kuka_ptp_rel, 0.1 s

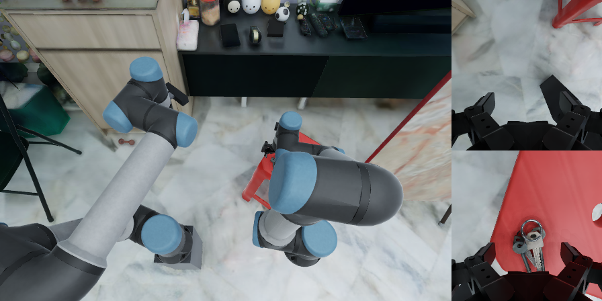R joints -190 -90 141 -141 -90 7, 364 -175 34, 0 0 -100, -28 -96 0, 85. L joints -204 -116 117 -90 -91 18, 329 250 291, -2 -1 -100, -66 -75 2, 85. Camera -141 39 1026, 48 1 -88, 2 -100 0

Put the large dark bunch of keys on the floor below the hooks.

R: PTP_REL {A1 -0.02, A2 0.20, A3 0.04, A4 -0.23, A5 -0.01, A6 0.05}
R: GRIP(81.0)
